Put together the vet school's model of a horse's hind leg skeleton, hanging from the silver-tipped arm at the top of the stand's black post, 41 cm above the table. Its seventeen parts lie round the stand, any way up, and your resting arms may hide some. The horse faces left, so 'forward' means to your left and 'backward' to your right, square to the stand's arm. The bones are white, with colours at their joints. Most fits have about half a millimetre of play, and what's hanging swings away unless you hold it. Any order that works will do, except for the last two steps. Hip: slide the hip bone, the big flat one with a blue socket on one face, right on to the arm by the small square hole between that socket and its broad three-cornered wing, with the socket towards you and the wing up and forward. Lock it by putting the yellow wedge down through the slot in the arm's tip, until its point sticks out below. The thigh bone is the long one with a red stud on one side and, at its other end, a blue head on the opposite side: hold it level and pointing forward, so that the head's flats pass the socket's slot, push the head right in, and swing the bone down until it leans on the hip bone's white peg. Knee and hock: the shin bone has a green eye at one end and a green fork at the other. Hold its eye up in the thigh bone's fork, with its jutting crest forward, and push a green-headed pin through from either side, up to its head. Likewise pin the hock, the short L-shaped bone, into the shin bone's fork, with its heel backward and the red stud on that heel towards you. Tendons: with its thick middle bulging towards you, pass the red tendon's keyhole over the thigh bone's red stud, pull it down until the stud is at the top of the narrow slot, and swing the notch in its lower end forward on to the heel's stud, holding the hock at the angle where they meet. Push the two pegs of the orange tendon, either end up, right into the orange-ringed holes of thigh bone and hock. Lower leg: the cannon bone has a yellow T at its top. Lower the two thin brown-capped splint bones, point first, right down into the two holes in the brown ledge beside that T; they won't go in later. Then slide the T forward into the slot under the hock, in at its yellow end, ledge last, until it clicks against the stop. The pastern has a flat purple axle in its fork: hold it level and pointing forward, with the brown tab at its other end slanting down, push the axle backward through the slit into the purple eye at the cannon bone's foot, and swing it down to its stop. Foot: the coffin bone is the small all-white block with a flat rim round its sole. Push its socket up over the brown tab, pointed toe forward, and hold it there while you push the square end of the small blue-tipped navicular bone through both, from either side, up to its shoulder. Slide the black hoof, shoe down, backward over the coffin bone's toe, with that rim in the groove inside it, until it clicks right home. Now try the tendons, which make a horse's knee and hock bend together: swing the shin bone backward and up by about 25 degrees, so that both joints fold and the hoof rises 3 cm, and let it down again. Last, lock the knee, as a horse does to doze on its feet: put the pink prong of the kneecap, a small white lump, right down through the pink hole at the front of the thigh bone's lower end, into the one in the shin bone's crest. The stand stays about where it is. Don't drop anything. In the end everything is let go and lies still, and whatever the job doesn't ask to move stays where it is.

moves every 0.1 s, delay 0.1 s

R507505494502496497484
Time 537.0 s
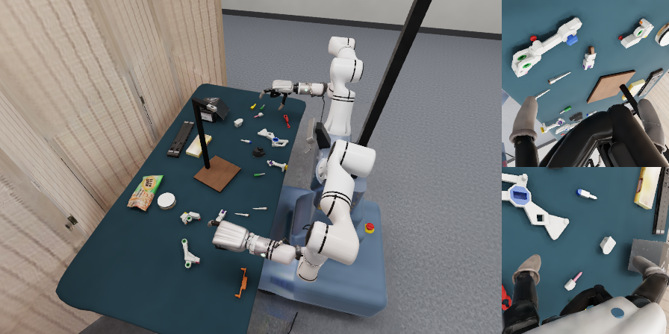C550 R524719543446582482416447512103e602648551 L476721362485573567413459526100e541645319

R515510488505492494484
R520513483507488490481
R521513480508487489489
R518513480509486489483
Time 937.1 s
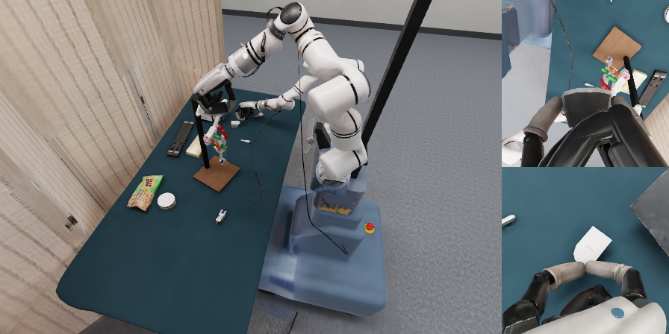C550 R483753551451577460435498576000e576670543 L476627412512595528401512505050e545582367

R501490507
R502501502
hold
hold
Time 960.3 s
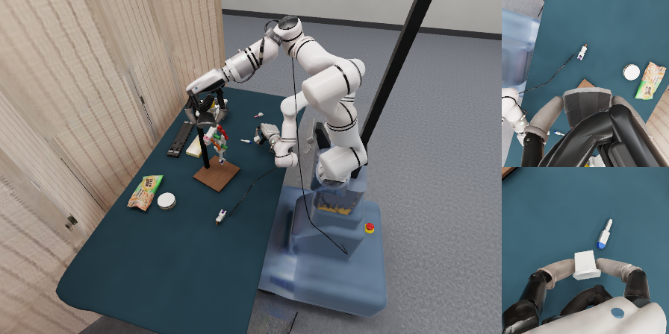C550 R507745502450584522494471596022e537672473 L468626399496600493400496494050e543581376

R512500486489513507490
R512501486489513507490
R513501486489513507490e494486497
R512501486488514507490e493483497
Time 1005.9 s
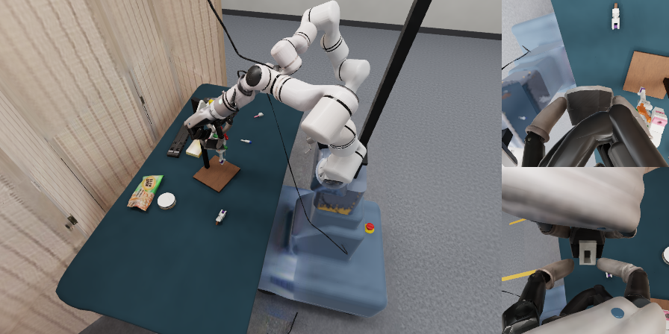C550 R472657421485567427414527543027e551592481 L468660409531595502416527547049e539586359

R502502500
hold
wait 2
R498498502e500500500
R493493507501500503500e502498503
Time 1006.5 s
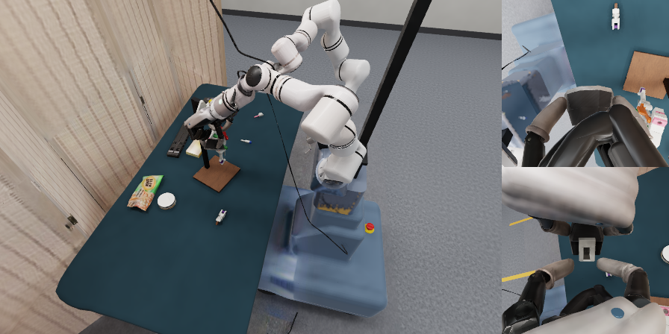C550 R472656423485567427414528544027e552591483 L468660409531595502416527546049e539586359

R486484516503500506500e506495506
R481476525505499509500e509493510
R476467534506499511500e513490513
R474460543508498513500e516489516
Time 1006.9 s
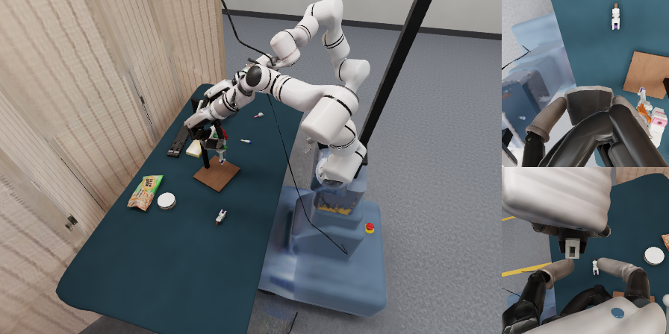C550 R466649430479569430412518544027e555589485 L468660409531595502416527546049e539586359

R472453553510499515500e519488519
R474448562512500516500e522488521
R478445573514501516500e526489523
R484444584516502515500e530490526
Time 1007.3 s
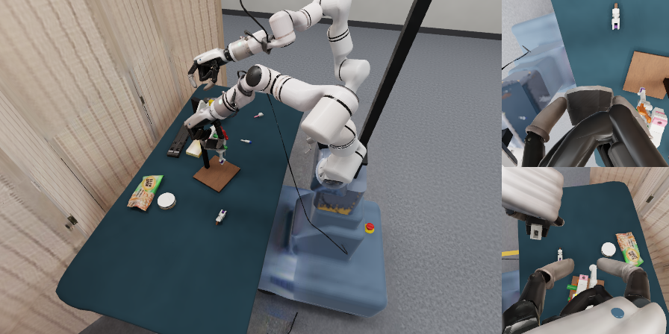C550 R456631453466573441410493543027e563585493 L468660409531595502416527546049e539586359

R491445594517503514500e533492528
R501449602518504513500e536495530
R511455610518506511500e539498530
R522465615519507508500e541502530
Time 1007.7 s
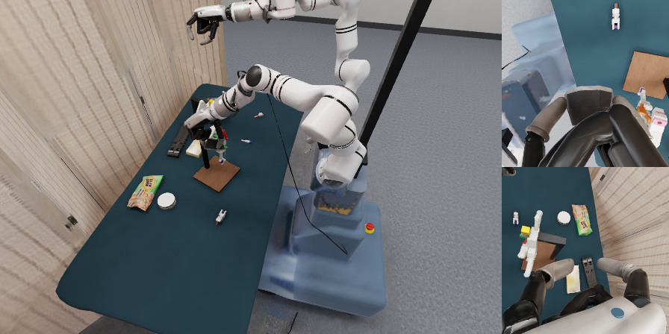C550 R454610492450578463416465541027e576582505 L468660409531595502416527546049e539586359

R533476619519508505500e543506530
R544490619517508502500e544510530
R554507616515508500500e545515529
R562524611513508497500e545519526
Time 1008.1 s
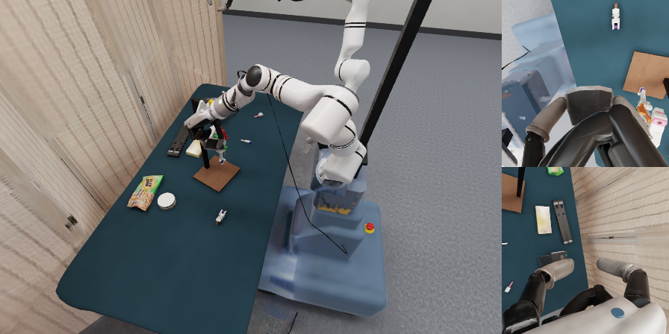C550 R465602534443581487422451538027e591584516 L468660409531595502416527546049e539586359

R568540601513507494500e544523524
R568554583508504493500e542529524
R567569565506501492500e540532521
R567580551505500491500e540537518
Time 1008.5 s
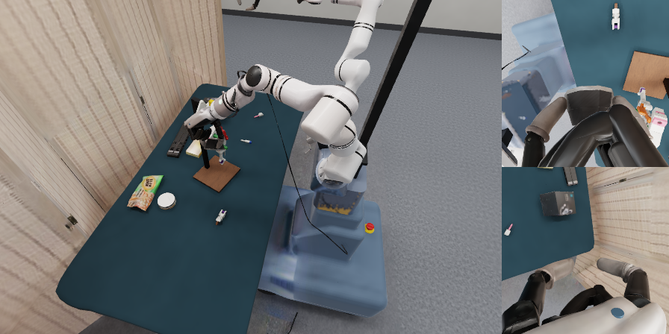C550 R495620578450586508421451536027e611595526 L468660409531595502416527546049e539586359

R562588532501498493500e537539515
R553589510498495495500e533540511
R545589493496494497500e530542508
R537586478496492498500e527542505
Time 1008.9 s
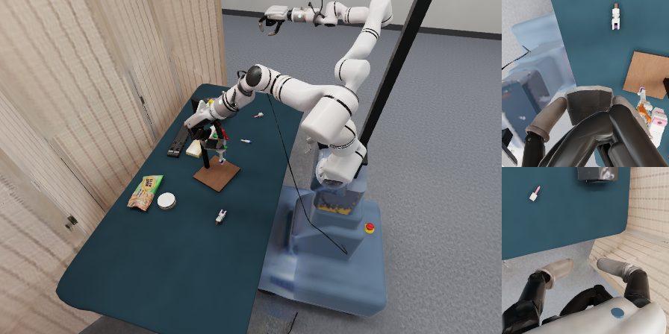C550 R520656590460591510415459531027e625610532 L468660409531595502416527546049e539586359

R528579464494490500500e523542503
R520570454495489502500e519541500
R513560447495489504500e516539498
R507548444494491506500e513537497
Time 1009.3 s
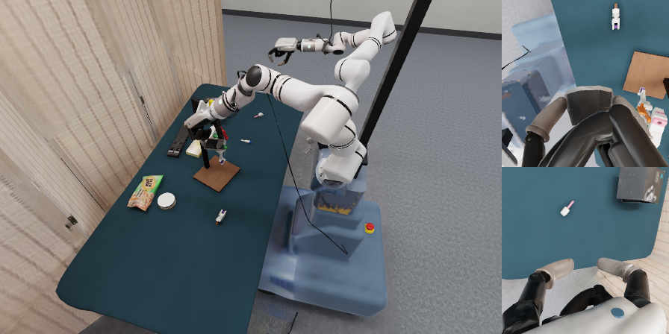C550 R531687576459591499411460522027e634626533 L468660409531595502416527546049e539586359

R502537444495491507500e511534496
R499528446495492507500e508531495
R498520451496493507500e506527495
R497513457496494507500e504522496
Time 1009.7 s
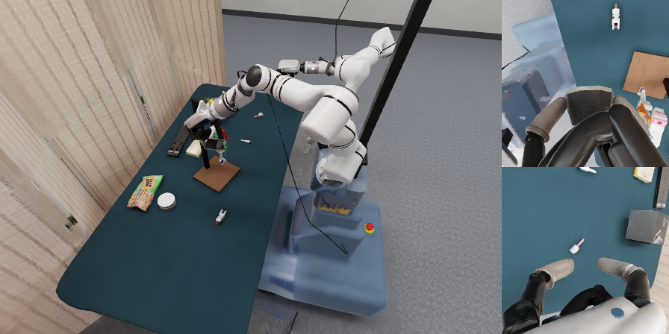C550 R532701555452587489413454515027e639639531 L468660409531595502416527546049e539586359

R497508465497495506500e502518497
R497504474497497505500e501513497
R498502485498498503500e501508498
R498501494e500504500
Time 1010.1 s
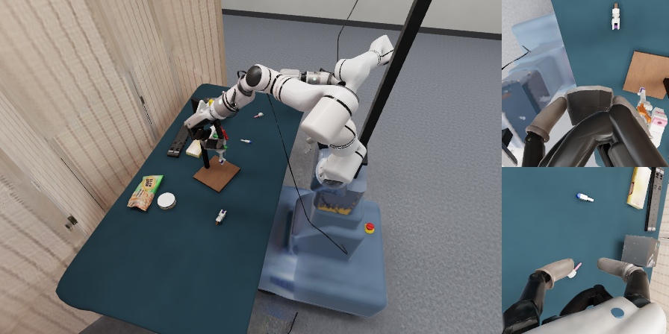C550 R532704542446583482416448512027e640646529 L468660409531595502416527546049e539586359

R499500498
hold
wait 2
L502513490503500500490
L504526479507499500490
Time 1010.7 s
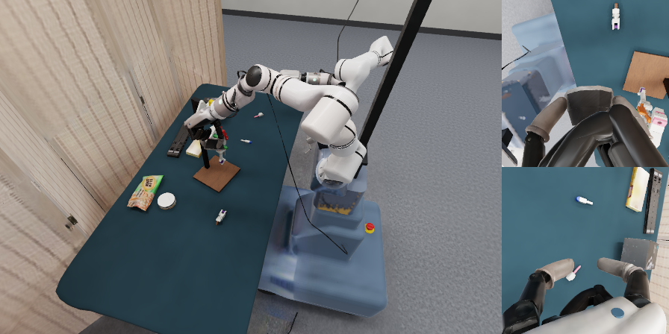C550 R531704542446582482416447512027e640647529 L468661409531595503416526547049e540586358

L507538466510497499490
L508542463512497499490
L511546462512497499490
L512546463513497499490
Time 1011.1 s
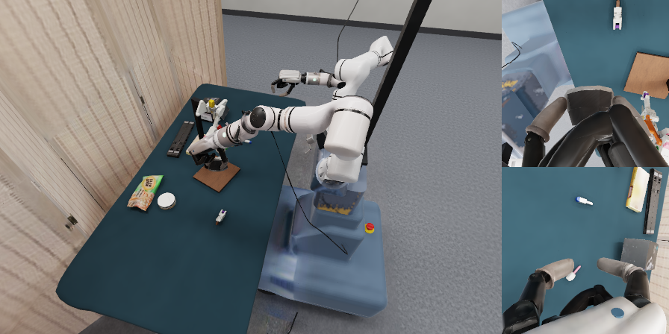C550 R531704541446582482416447512027e640647529 L471676397532593518414520548049e545587351

L515549467513499499490
L516551471516496499490
L518553481518493497490
L521556485515496498490
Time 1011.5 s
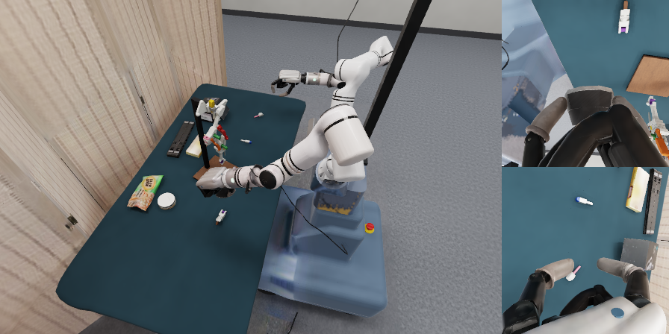C550 R531704541446582482416447512027e640647529 L476695385532588536413511549049e540592348

L522558495515496498490
L522559499515496498490
L522559504514497497490
L521558506512498498490
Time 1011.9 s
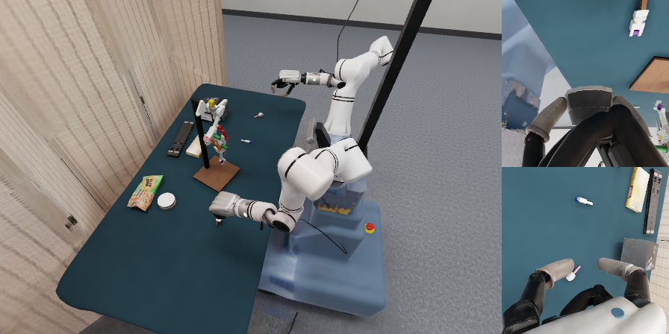C550 R531704541446582482416447512027e640647529 L484718382531578554412503547049e523613340

L520557510511498499490e496577477
L519558512511498498490e506577481
L517551511510498498490
L513543509507499499490
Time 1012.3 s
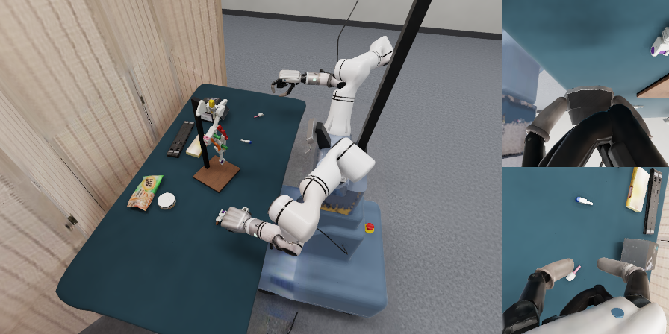C550 R531704541446582482416447512027e640647529 L491740385531568566410498544049e521641332

L508533506504499500490
L503526503
L500516502
L499511502
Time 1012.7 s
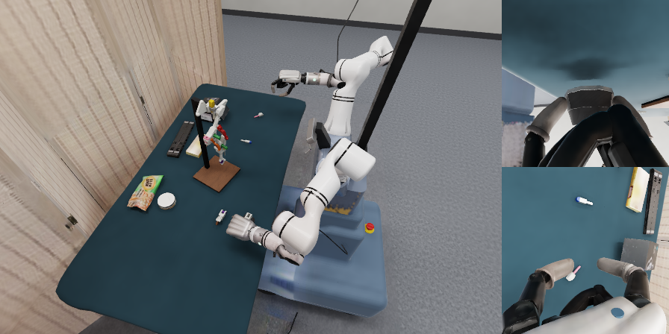C550 R531704541446582482416447512027e640647529 L494753387531565569410496543049e523657332

L499505501
L500502501
hold
hold
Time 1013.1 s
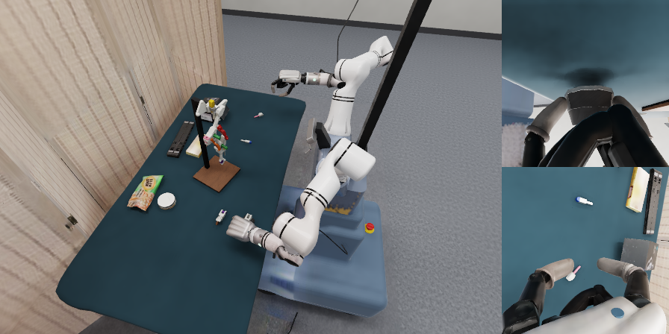C550 R531704541446582482416447512027e640647529 L494755387530565570410496543049e524659332

L499504501
L499507501
L500508500500501500490
L500508500
L501506500
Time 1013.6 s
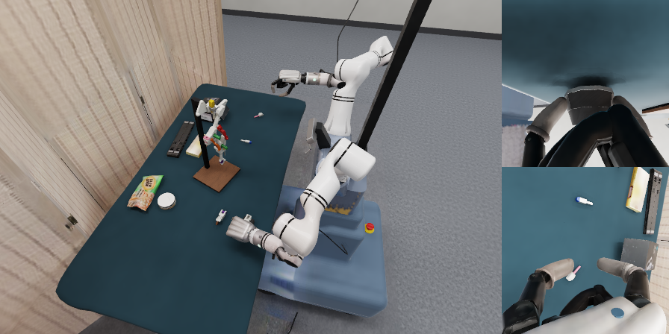C550 R531704541446582482416447512028e640647529 L493757387531565570410495544049e524661333

L501505500
L500504500
L501504500
L501505500
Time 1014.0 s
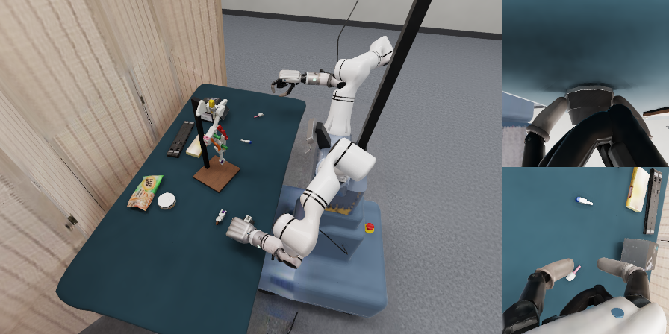C550 R531704541446582482416447512028e640647529 L493759387531565569410495544049e524663333

L501503500
hold
hold
hold
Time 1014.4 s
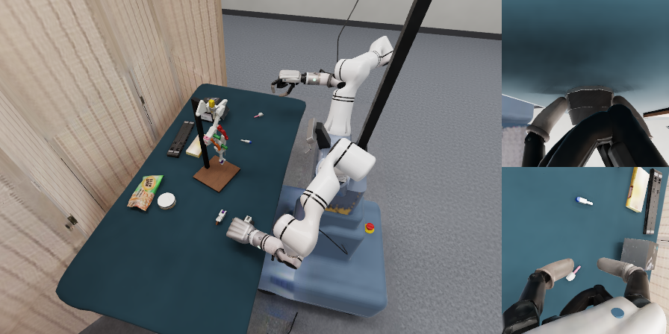C550 R531704541446582482416447512028e640647529 L493759388531565569410495544049e524663334

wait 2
L501501500500501499519
L501501500500501499519
L500501500499501500516
L499500500500500500505
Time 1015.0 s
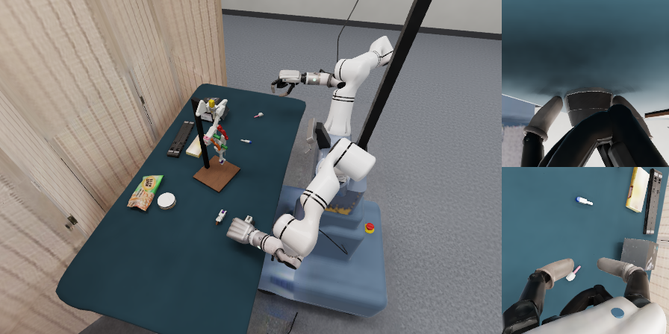C550 R531704541446582482416447512028e640647529 L494760387532565569411496545053e524663334

hold
hold
hold
L497496496
